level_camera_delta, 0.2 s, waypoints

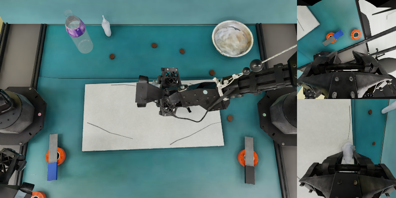R 34 743 263, -30 86 41, 5 -41 91, 34. L -369 649 -26, -1 100 0, -43 -1 -90, 61. Camera 792, -1 96 29, 100 1 0

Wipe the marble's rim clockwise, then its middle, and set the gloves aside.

R550520510498504495466 L500500499500500500500
